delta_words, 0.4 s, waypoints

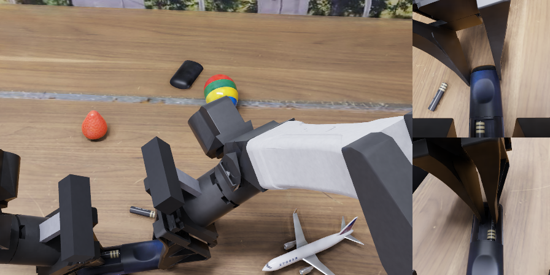R -59 689 417, -77 61 -18, -23 -1 97, 39. L -151 681 404, 72 62 30, 15 29 -95, 13. Camera 704, 0 74 67, 100 0 0

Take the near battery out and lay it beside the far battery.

R left 1 tipaway 0 close 39 L left 3 down 4 away 1 tipnear 1 cw 1 close 10
